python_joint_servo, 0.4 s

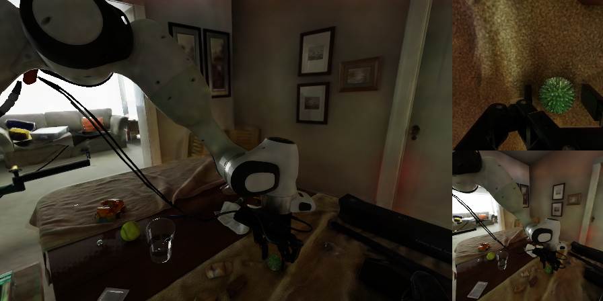R joints -2 44 -14 -102 15 144 -28, 631 -165 31, 0 0 -100, -9 100 0, 58. Camera 203 -467 487, 63 73 -26, 76 -65 -2
arm.servo_j([-0.028, 0.767, -0.244, -1.774, 0.268, 2.507, -0.492])
arm.gripper.move(0.058)

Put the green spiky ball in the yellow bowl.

arm.servo_j([-0.029, 0.767, -0.244, -1.772, 0.268, 2.507, -0.492])
arm.gripper.move(0.054)
